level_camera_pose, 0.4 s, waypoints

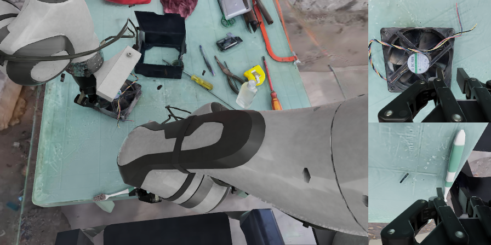R -81 666 133, -53 83 -18, 28 -3 -96, 31. L -184 631 361, 0 100 0, -39 0 -92, 28. Camera 704, 6 90 43, 100 -7 0
R480667283447583482528497404031 L454658340500600500461500408028

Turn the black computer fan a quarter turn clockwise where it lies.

R479674283448583482528497404032 L454666338500600500461500408028
